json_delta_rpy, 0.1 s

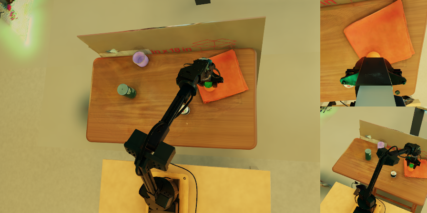R 348 -143 58, -4 0 -100, -12 -99 0, 30. Camera 145 -252 879, 15 31 -94, 4 -95 -30

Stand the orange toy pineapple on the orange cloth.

{"arm": {"position": {"x": 0.1, "y": -1.4, "z": -2.4}, "grip": 0.00}}
